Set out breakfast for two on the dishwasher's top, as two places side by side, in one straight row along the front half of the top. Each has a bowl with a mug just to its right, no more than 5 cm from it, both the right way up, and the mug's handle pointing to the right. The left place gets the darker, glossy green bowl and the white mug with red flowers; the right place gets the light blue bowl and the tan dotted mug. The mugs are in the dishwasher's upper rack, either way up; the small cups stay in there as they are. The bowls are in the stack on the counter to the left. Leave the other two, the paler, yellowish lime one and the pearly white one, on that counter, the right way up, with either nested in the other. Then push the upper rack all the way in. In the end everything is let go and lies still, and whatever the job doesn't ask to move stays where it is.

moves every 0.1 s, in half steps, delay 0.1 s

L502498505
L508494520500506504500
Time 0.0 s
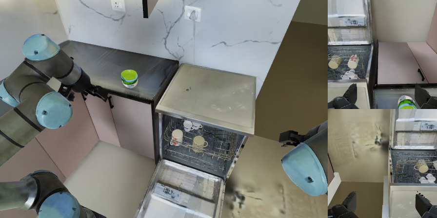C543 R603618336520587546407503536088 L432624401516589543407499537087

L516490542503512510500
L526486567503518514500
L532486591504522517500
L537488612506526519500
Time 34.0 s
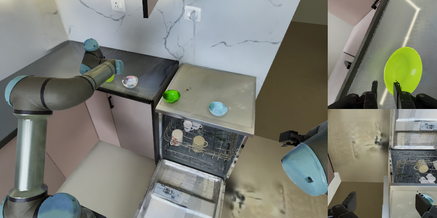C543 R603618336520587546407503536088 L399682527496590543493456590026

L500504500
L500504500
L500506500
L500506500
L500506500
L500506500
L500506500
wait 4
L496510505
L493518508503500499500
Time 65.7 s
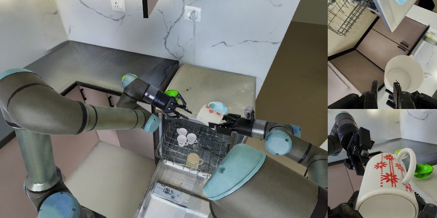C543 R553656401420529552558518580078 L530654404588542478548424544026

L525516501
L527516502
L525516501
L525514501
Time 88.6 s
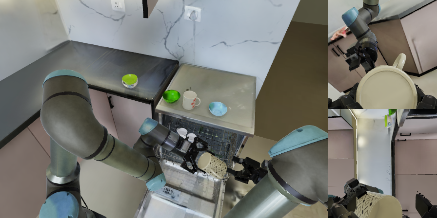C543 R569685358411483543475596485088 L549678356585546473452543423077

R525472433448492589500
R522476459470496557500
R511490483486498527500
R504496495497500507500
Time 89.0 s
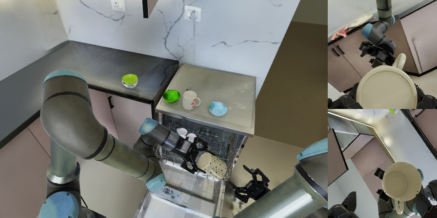C543 R573681349422459547440571463088 L549678356585546473452543423077

hold
hold
hold
hold
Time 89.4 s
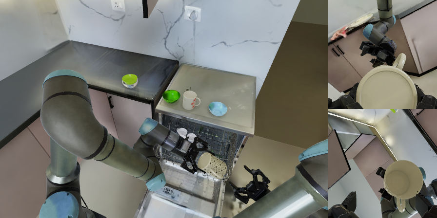C543 R573681349422458547440571463088 L549678356585546473452543423077

R493500508500500500460
R487498517500500500460
R481498523498500499460
R483496522498500499460
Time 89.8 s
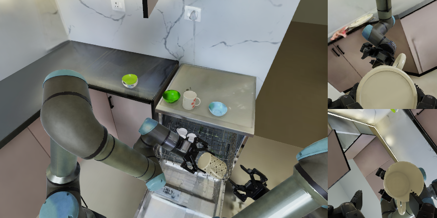C543 R571681351422458547440571463057 L549678356585546473452543423077

R482496521500500500469
R482494521500500500479
R482494521500500500489
R482494519
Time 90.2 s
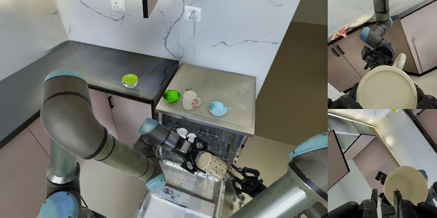C543 R568680355422458547440570462026 L549678356585546473452543423077

R480490518
R479490516
R477488515
R478488513
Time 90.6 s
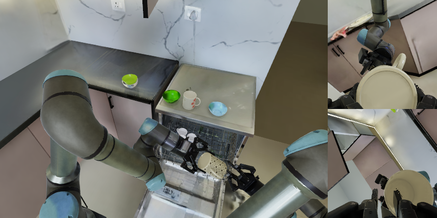C543 R565679358422458547440570462026 L549678356585546473452543423077

R478486513
R478488513
R484492509501500498474
R492496504501500498474
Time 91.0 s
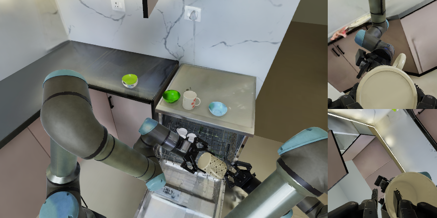C543 R561677360422458547440570462026 L549678356585546473452543423077

R500498500500500500475
R500498500500500500489
R500498500500500500494
R500498500500500500494
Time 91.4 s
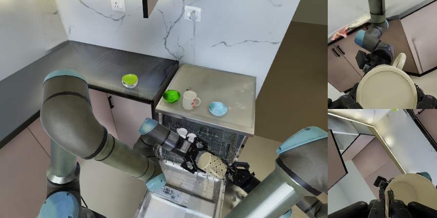C543 R561676360422458547440571462006 L549678356585545473452543423077

R500498500500500500494 L500502500500500500514
L500502500500502500511
L500502500500502500511
L500502500500500500507
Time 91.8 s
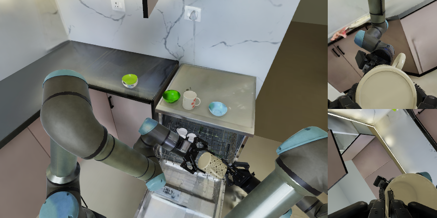C543 R561676360422458547440571462006 L549678356585545472452543424087

R506504500 L492496504
R511510498 L485492507
R514512497 L482490508
R514512497 L483490506
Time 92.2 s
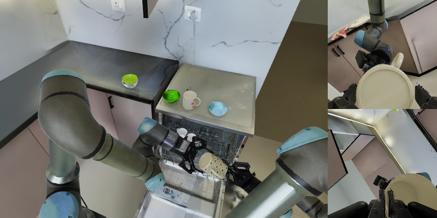C543 R562677360422459546440571462006 L548677356585545473452543423087

R514510497 L485492505
R516512497 L483492506
R511510498 L487494506
R509504499 L490492505
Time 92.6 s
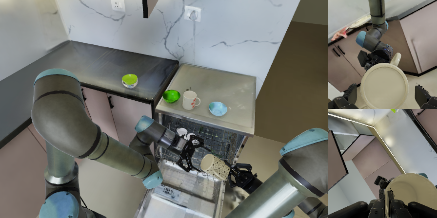C543 R564679359422459546440571462006 L545676357585545473452543423087

R505498498 L495490502
R505496498 L495488502
R504496500 L495488502
R504496500 L495490502
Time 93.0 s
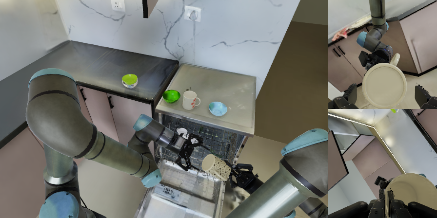C543 R565679359422458546440571462006 L544674358585545473452543423087

R504496500 L495492502
R507490498 L492484504
R510486497 L490476505
R510486497 L490476505
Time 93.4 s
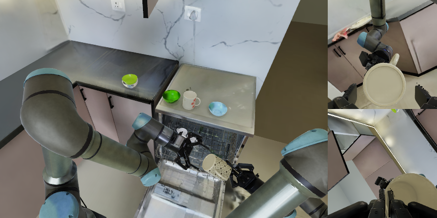C543 R566677359422458546440571462006 L543671358585545473452543423087

R504492500 L495486502
L499494502
hold
hold
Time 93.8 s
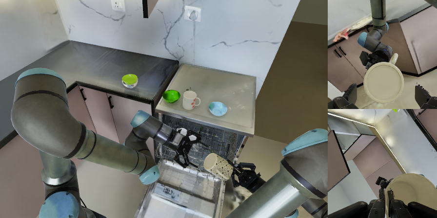C543 R567676359422458547440571462006 L542669358585545473452543423087

hold
R498500499508498490494
R493500495530486466494
R490504492561470433494
R499506497589452403494
R522502515606438386494
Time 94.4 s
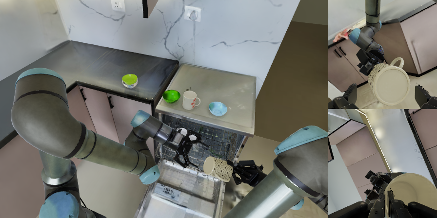C543 R565677358405478523473595482006 L542669358585545473452543423087

R551486540614428378494
R577460569611426379494
R584430589599432390494
R575414590578444410494
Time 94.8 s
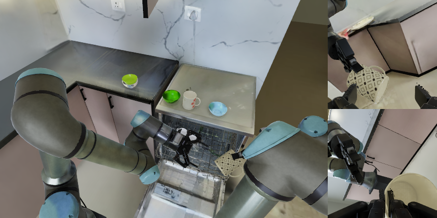C543 R577671368414549488537577552006 L542669358585545473452543423087

R548428565549464442494
R523464530522484474494
R506492507507496494494
hold
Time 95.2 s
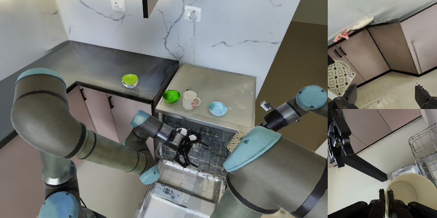C543 R583662377431572489544553572006 L542669358585545473452543423087

hold
hold
R511506517501498496494
R533520559511494487494
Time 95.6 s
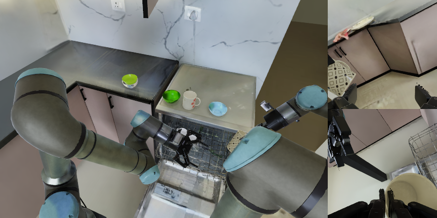C543 R583662377432572489544553573006 L542669358585545473452543423087

R563540624522486474494
R580556681533480463494
R582564721539474459494
R570562735541474458494
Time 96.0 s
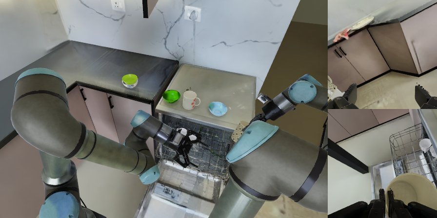C543 R594669400445584495544534583006 L542669358585545473452543423087

R553556725540476462494
R533542687533482468494
R516528623522490481494
R506514558510496491494
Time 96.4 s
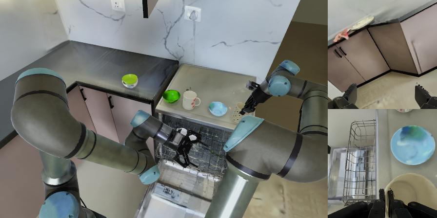C543 R603678437465593510536504593006 L542669358585545473452543423087

R501508515
R499504502
R499504502
R499504502
R499504502
R499504502
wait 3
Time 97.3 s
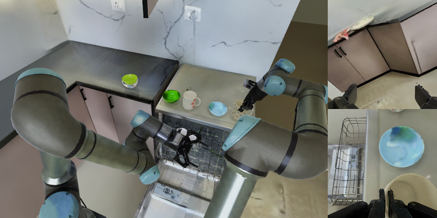C543 R604679442468594512535500594006 L542669358585545473452543423087

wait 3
R502512501
R502522501
R502528501
R502526501
R502522501
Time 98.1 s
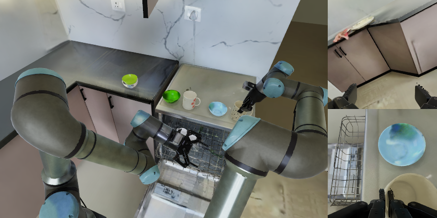C543 R604683442468594512535500594006 L542669358585545473452543423087

R500520500
R501512498500500500521
R501506498500500500521
R501500498500500500521
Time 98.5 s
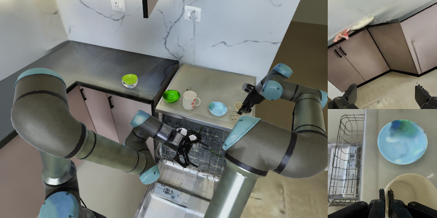C543 R604685442468594512535500594016 L542669358585545473452543423087

R501500498500500500510
R503490497
R508478496
R510468495
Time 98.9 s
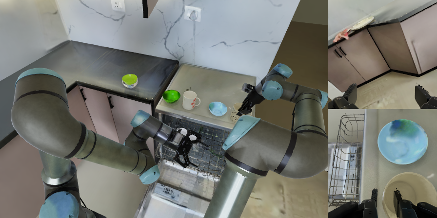C543 R604684442468594512535500594027 L542669358585545473452543423087

R512466496
R510466495
R510466497
R508464496
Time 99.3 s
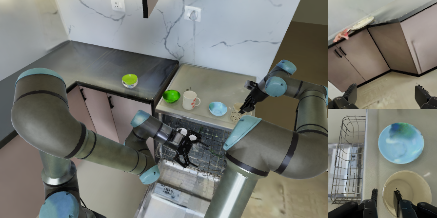C543 R606679441468594512535500594027 L542669358585545473452543423087

R505464498
R505462498
R505464498
R505476498
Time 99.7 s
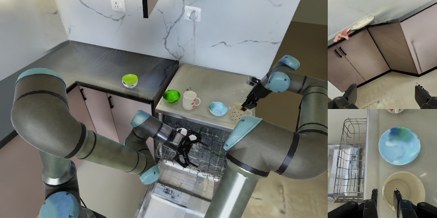C543 R606673441468594512535500594027 L542669358585545473452543423087

R503488499
R500496500
R500496500
R501496498
hold
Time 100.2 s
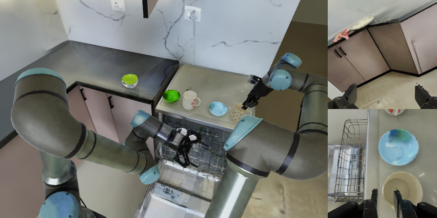C543 R607671441468594512535500594027 L542669358585545473452543423087

hold
hold
hold
R520480469500504500500
R557436399500512500500
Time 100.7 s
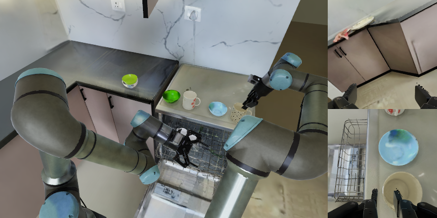C543 R607671440468594512536500593027 L542669358585545473452543423087

R580400336500518500500
R566408341500518500500
R531452411500510500500
R507488475
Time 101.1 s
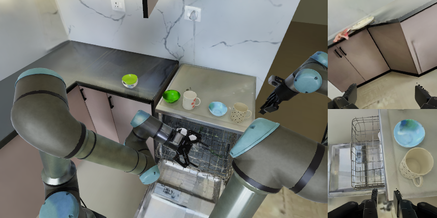C543 R618656415469594516545500589027 L542669358585545473452543423087

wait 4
L501508503502500501500
L509526510509500503500
L520554520519498507500
L531584531530498511500
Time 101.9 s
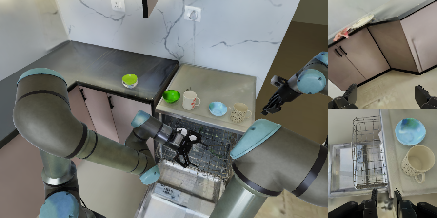C543 R618656415469594515545500589027 L543673360584548475452546426087

L534612540539500515500
L536634547548502520500
L532652552555504525500
L525664554562506529500
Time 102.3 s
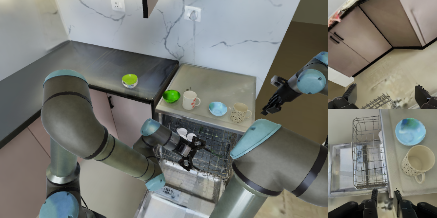C543 R618656415469594515545500589027 L549695368578562491446559441087

L513672556568512534500
L502672556571516539500
L490668556573520544500
L478660554572522546500
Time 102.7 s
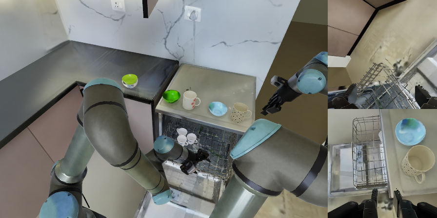C543 R618656415469594515545500589027 L550726379562577516427563474087

L468648552571524550500
L460632549568526551500
L456612543564526552500
L454594536560528550500
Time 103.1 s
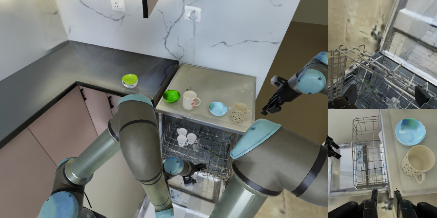C543 R618656415469594515545500589027 L544750388541580543409541511087

L457576531553524546500
L461560526547522541500
L467544520536518535500
L475530514526514527500
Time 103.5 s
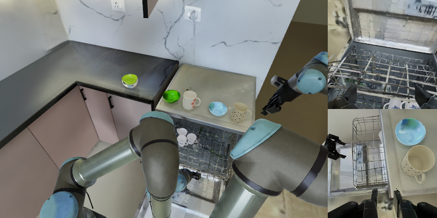C543 R618656415469594515545500589027 L537761393528573562406509532087

L485518507517508517500
L493510502508504507500
L498504499
hold
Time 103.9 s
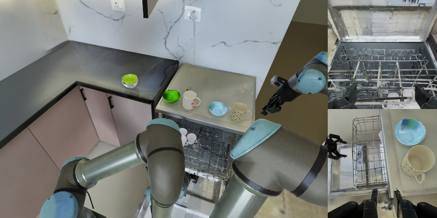C543 R618656415469594515545500589027 L535763394525571566406500535087

hold
L498504499
L498504499
hold
hold
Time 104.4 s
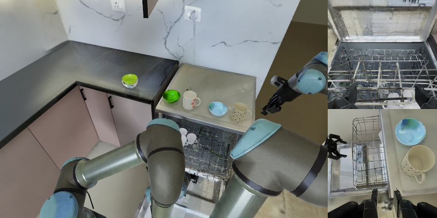C543 R618656415469594515545500589027 L535764394525571566407500536087

hold
L502500505500500500460
L504500512500500500460
L506500517500500500460
L506502517500500500460
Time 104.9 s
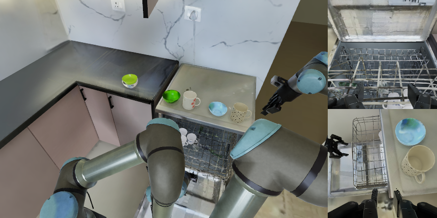C543 R618656415469594515545500589027 L535764396525571566407500536053

L506500517500500500473
L506500517500500500481
L508500520
L508500518
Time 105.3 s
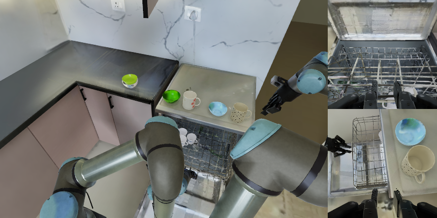C543 R618656415469594515545500589027 L536763399525571566407500536026

L508502520
L507500522
L509500527
L511500528
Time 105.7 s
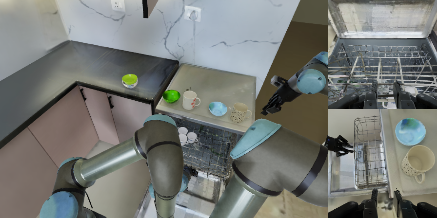C543 R618656415469594515545500589027 L538764403525571566407500536026

L510500529
L510500529
L510500529
L512502530
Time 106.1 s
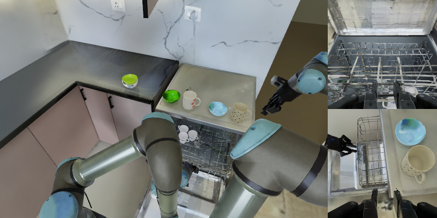C543 R618656415469594515545500589027 L540764408525571566407500536026

L512502530
L512500532
L510500531
L510500531
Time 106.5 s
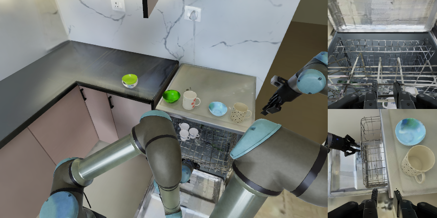C543 R618656415469594515545500589027 L542764414525571566407500536026

L510500529
L512500530
L512500530
L512500530
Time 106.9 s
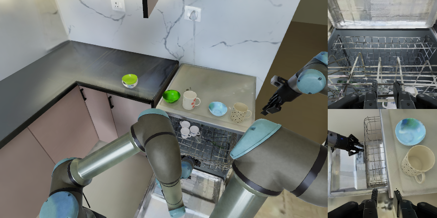C543 R618656415469594515545500589027 L544764419525571566407500536026

L510500529
L510500529
L512500532
L512500532
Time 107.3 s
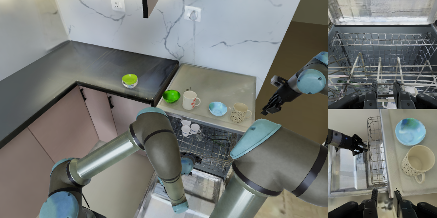C543 R618656415469594515545500589027 L546764424525571566407500536026

L512500532
L510500529
L510500529
L510500529
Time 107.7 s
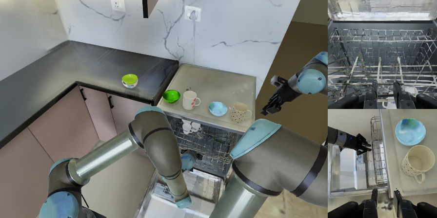C543 R618656415469594515545500589027 L548764430525571566407500536026

L512502532
L512502532
L512500532
L510500529
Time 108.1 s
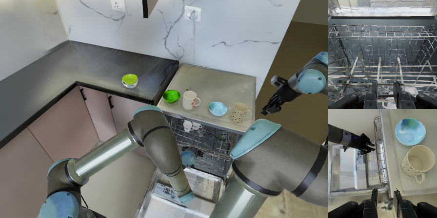C543 R618656415469594515545500589027 L550764435525571566407500536026

L510500529
L510500529
L510500529
L512500532
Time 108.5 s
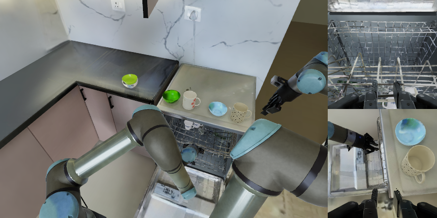C543 R618656415469594515545500589027 L552764441525571566407500536026

L512500532
L512500532
L510500529
L510500529
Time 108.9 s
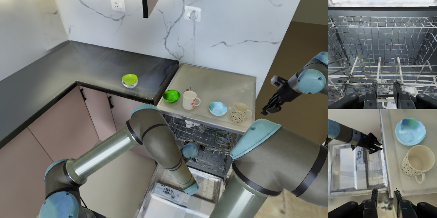C543 R618656415469594515545500589027 L554764446525571566407500536026

L510500529
L512500532
L512502530
L510502529
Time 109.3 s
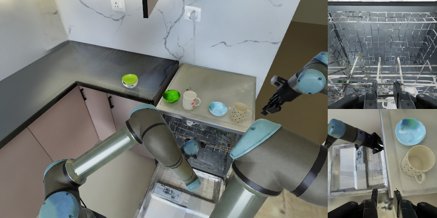C543 R618656415469594515545500589027 L556764452525571566407500536026

L508500524
L507500522
L506500517
L506500517
